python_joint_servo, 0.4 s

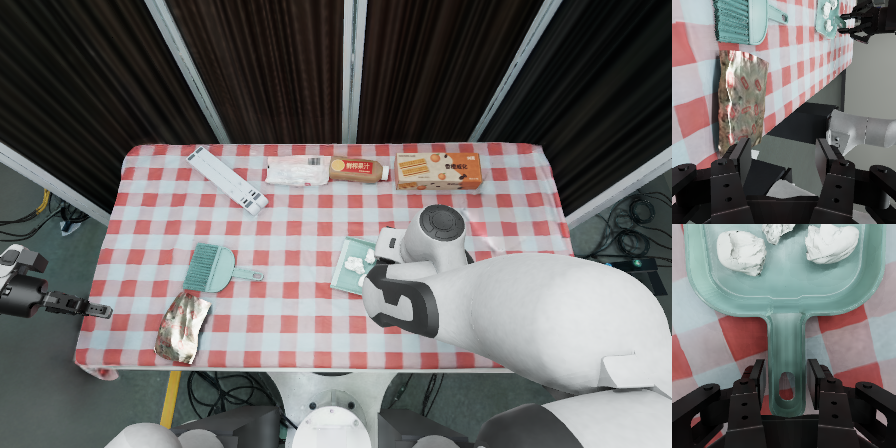R joints 4 8 3 -155 0 162 -112, 401 -201 41, -1 0 -100, 96 -28 -1, 31. L joints 58 20 -7 -125 -25 88 26, 294 435 143, -13 -88 -47, -6 -46 88, 48. Camera 181 -47 886, 39 1 -92, 2 -100 -1
right.servo_j([0.070, 0.132, 0.051, -2.703, -0.004, 2.831, -1.947])
right.gripper.move(0.031)
left.servo_j([1.015, 0.355, -0.115, -2.181, -0.437, 1.531, 0.462])
left.gripper.move(0.048)

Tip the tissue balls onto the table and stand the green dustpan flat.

right.servo_j([0.017, 0.034, 0.037, -2.714, 0.007, 2.744, -1.992])
right.gripper.move(0.000)
